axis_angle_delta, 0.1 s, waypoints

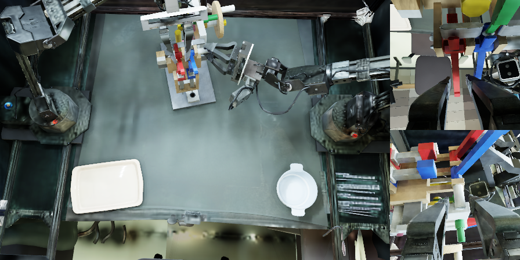R 104 -18 284, 32 95 1, 1 -2 100, 26. L 58 48 321, -66 -16 -73, 23 -97 0, 20. Camera -303 -5 972, 27 2 -96, 4 -100 -1

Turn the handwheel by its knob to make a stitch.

right position: -0.2 -0.6 0.1; rotation: 0.68 -0.47 0.56 0.2; gripper: 2.6
left position: 0.3 0.2 0.3; rotation: 0.98 0.14 -0.15 0.4; gripper: 2.0
